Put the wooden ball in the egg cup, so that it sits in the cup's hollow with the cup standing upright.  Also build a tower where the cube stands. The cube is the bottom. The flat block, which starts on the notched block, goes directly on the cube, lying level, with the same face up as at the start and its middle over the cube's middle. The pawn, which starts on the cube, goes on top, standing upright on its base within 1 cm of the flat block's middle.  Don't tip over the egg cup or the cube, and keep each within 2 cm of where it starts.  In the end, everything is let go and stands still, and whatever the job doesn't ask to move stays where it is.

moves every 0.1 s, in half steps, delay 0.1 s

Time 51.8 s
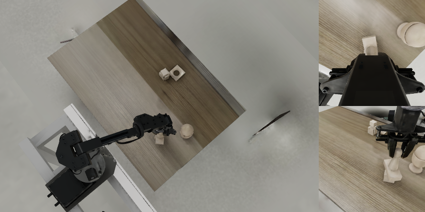C577 R491829305499600502404499527020

R500506500
R500506500
R498504499
R498504499
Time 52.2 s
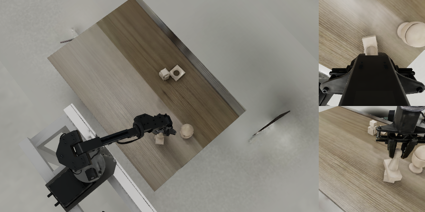C577 R491829304499600502404499527020

hold
hold
R500502500500500500532
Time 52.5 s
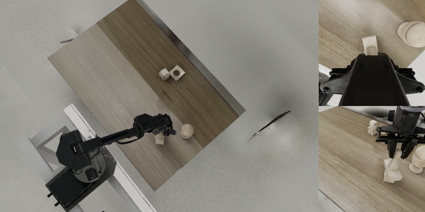C577 R491829304499600502404498527020

R500502500500500500532
R500500500500500500523
